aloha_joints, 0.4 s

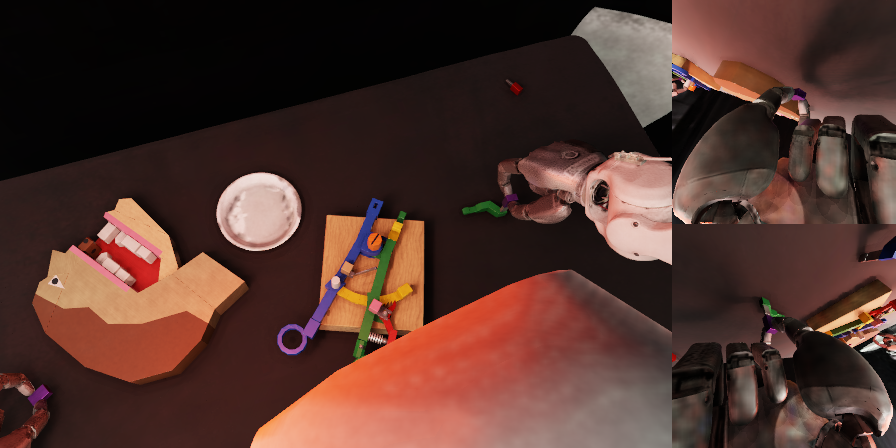R joints 49 -73 10 104 -99 -7 -20, 397 -307 57, 8 21 -98, -95 30 -1, 6, tips -46 -86 191, -46 -102 194, -28 -77 96, -8 -81 89, 9 -88 81. L joints 108 -82 -65 89 -66 -36 11, 380 426 40, 30 -40 -87, 87 49 8, 12, tips -49 82 191, -48 104 192, -29 79 95, -10 81 92, 9 87 82. Camera 186 62 801, 34 -14 -93, -37 -93 0
[1.879, -1.438, -1.135, 1.558, -1.154, -0.634, 0.199, 0.12, -0.049, 0.082, 0.191, -0.048, 0.104, 0.192, -0.029, 0.079, 0.095, -0.010, 0.081, 0.092, 0.009, 0.087, 0.082, 0.854, -1.280, 0.183, 1.810, -1.727, -0.118, -0.345, 0.07, -0.046, -0.086, 0.191, -0.046, -0.102, 0.194, -0.028, -0.077, 0.096, -0.008, -0.081, 0.089, 0.009, -0.088, 0.081]

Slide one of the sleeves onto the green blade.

[1.879, -1.438, -1.135, 1.558, -1.154, -0.634, 0.199, 0.00, -0.049, 0.082, 0.191, -0.048, 0.104, 0.192, -0.029, 0.079, 0.095, -0.010, 0.081, 0.092, 0.009, 0.087, 0.082, 0.852, -1.278, 0.181, 1.805, -1.730, -0.122, -0.344, 0.00, -0.046, -0.085, 0.192, -0.046, -0.102, 0.194, -0.028, -0.077, 0.096, -0.008, -0.081, 0.089, 0.009, -0.088, 0.081]
